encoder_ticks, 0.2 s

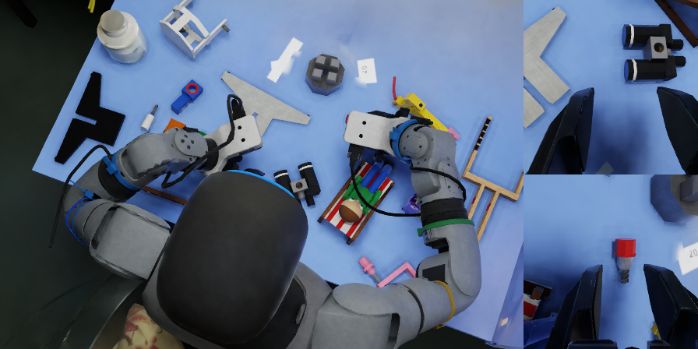R joints -42 -40 37 13 -8 5 56, 325 -88 48, 25 53 -81, 92 12 37, 30. L joints -12 42 -6 -52 -46 87 -14, 197 62 79, 33 -59 -73, -79 -60 12, 45. Camera -14 -32 1008, 20 8 -98, 36 -93 0
1565,1593,2466,2199,1960,2104,2690,30,1911,2521,1983,1461,1522,3038,1884,45

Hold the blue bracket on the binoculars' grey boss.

1568,1592,2462,2199,1966,2102,2691,31,1812,2588,2000,1581,1333,3097,1996,45
